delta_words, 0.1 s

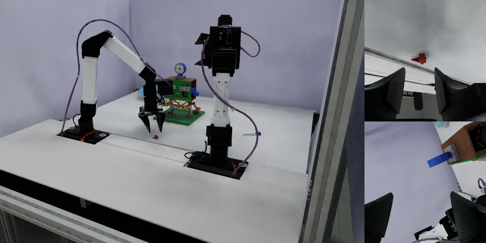R 72 182 1323, -35 40 85, -2 90 -44, 90. L -120 481 1156, 5 97 -25, 94 4 34, 45. Camera 513, 0 36 93, 100 0 0

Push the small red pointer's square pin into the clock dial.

R right 0 tipaway 0 open 1 L right 3 down 16 near 2 cw 2 tipright 1 close 1
